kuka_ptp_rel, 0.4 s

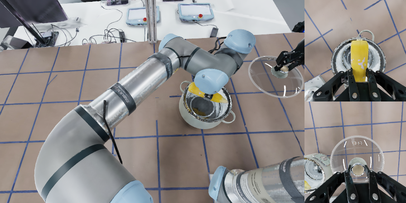R joints 56 -79 91 -103 -89 -31, 545 -577 245, 0 0 -100, -6 -100 0, 46. L joints -133 -130 -59 -82 90 -104, 465 -246 180, -1 0 -100, 88 -48 -1, 40. Camera 160 -6 785, 42 3 -91, -3 -100 -5

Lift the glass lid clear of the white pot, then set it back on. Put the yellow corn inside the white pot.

R: GRIP(6.0)
L: PTP_REL {A1 0.04, A2 0.12, A3 -0.17, A4 0.05, A5 0.00, A6 0.05}
L: GRIP(0.4)
